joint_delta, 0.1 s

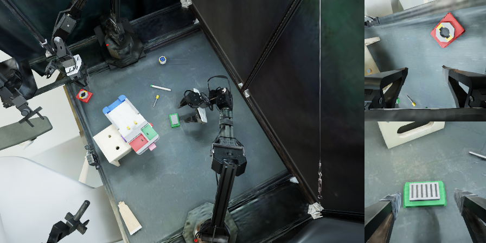R joints -34 44 -18 54 91 -123, 104 11 63, -83 20 -51, 24 97 -1, 59. L joints -73 -18 49 32 54 5, -204 302 101, -2 -46 -89, 12 88 -46, 58. Camera -40 -298 1037, 13 27 -95, 90 -44 0

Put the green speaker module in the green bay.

R500501502503504501501 L514487504458457429501
